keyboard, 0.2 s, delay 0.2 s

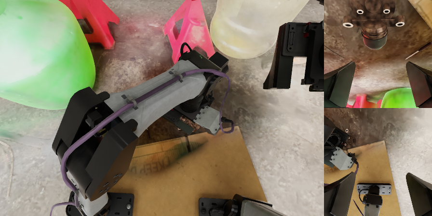R 248 303 177, 1 89 46, 100 3 -6, 87. L 38 542 222, -1 100 -1, -60 -2 -80, 87. Camera 629, -2 92 39, 100 2 0

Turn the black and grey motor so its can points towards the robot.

L> d2 f16 x11
